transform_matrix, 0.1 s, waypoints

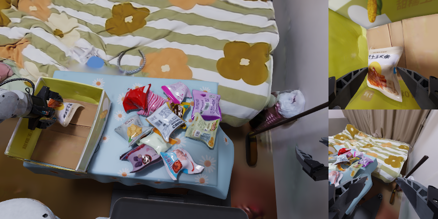R 259 -399 226, 75 34 -57, 42 -91 0, 79. L 347 439 89, 25 -17 -95, -93 24 -28, 71. Camera 91 15 881, 35 3 -94, 9 -100 0
right matrix: 0.521 0.416 0.745 0.259 0.243 -0.909 0.338 -0.399 0.818 0.005 -0.575 0.226; gripper: 0.079
left matrix: -0.276 -0.929 0.248 0.347 -0.956 0.238 -0.172 0.439 0.101 -0.284 -0.954 0.089; gripper: 0.071

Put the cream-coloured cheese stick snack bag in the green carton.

left matrix: -0.275 -0.929 0.247 0.347 -0.956 0.238 -0.172 0.439 0.101 -0.283 -0.954 0.089; gripper: 0.079
